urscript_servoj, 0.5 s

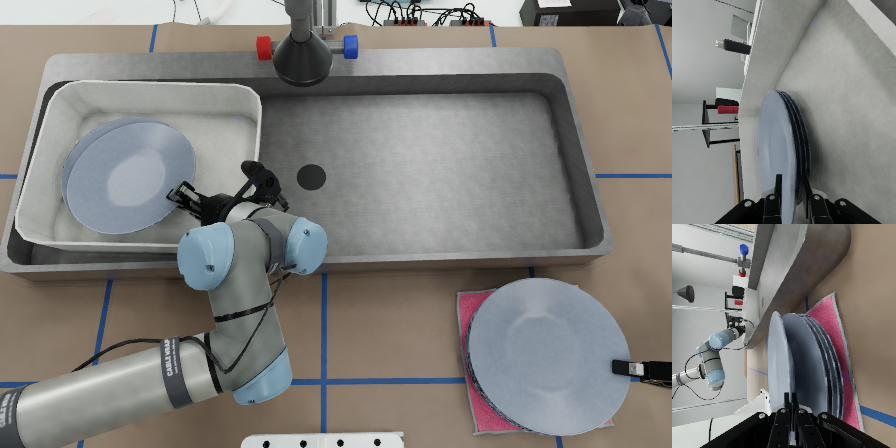R joints 10 -106 71 56 87 98, 215 -474 87, 20 91 -37, -8 -36 -93, 4. L joints -23 -138 -81 -50 -61 -49, 514 252 82, 45 76 -46, -24 -40 -89, 24. Camera 193 -13 801, 35 -2 -94, -2 -100 2
servoj([0.1813, -1.8517, 1.2455, 0.9783, 1.5126, 1.7111]) # right
rq_move(243) # right
servoj([-0.4059, -2.4011, -1.4154, -0.8768, -1.0644, -0.8612]) # left
rq_move(185) # left

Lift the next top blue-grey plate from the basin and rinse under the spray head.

servoj([0.1753, -1.8448, 1.2331, 0.9840, 1.5096, 1.7094]) # right
rq_move(255) # right
servoj([-0.4114, -2.3948, -1.4111, -0.8845, -1.0613, -0.8579]) # left
